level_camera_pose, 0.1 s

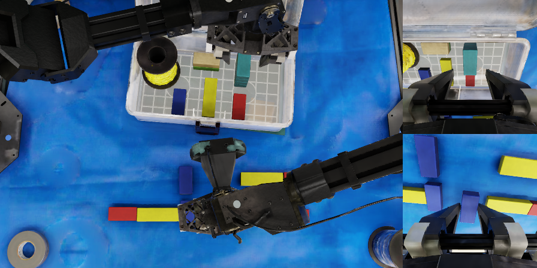R 35 747 6, 0 100 0, 99 0 12, 27. L 82 683 293, -1 100 -1, 100 1 -9, 51. Camera 787, 0 98 21, 100 0 0
R509687252500600500599500512027 L521671323499600499600501491051

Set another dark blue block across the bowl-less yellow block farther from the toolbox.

R509688252500600500599500512014 L520673324499600499600501491051
